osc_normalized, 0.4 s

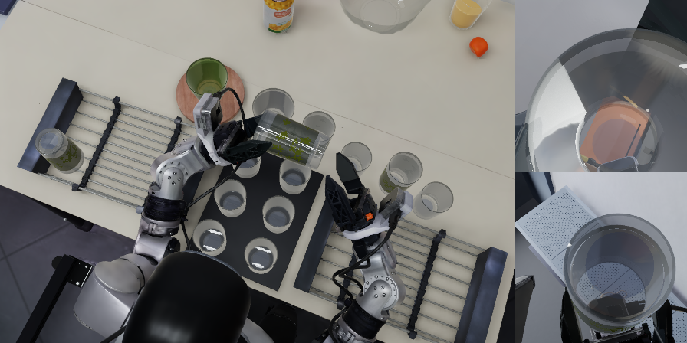R 308 -89 253, 49 67 56, 76 -2 -65, 74. L 323 23 272, 29 -71 64, -90 2 43, 61. Camera 41 -69 1020, 27 11 -95, 38 -93 0

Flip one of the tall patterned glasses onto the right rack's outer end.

[0.076, 0.238, 0.097, 0.003, -0.002, 0.001, -0.79, 0.000, 0.000, 0.000, 0.000, 0.000, 0.000, 0.50]
